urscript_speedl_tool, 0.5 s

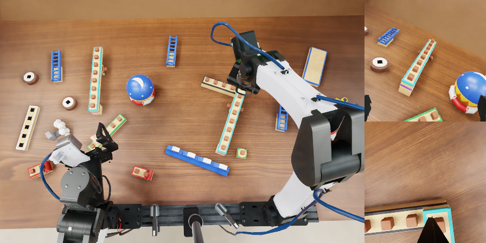R 209 693 363, 15 93 33, 89 2 -46, 0. L -259 612 161, -25 23 94, 89 -32 32, 92. Camera 780, 0 95 30, 100 0 0

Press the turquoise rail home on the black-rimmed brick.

speedl(in_tool([-0.015, 0.003, 0.022, -0.01, -0.03, -0.01]), a=5) # right
rq_move(255) # right
speedl(in_tool([0.000, 0.000, 0.000, 0.00, 0.00, 0.00]), a=5) # left
rq_move(0) # left
